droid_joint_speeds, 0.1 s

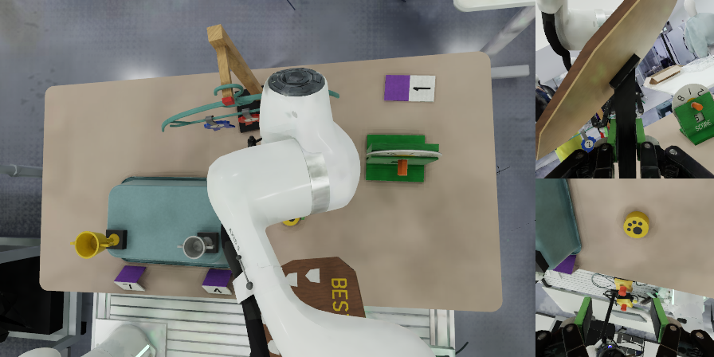R joints 45 14 -24 -96 25 83 13, 432 -112 171, -50 16 -85, 5 -98 -22, 68. L joints -78 10 -13 -131 108 83 -113, 255 -143 248, 96 -18 23, -7 -91 -41, 21. Camera 467 -210 860, 5 19 -98, 1 -98 -19

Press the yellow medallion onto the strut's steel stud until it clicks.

[0.14, 0.01, 0.04, -0.30, -0.23, 0.52, 0.27, 0.22, 0.00, 0.00, 0.00, 0.00, 0.00, 0.00, 0.00, 1.00]
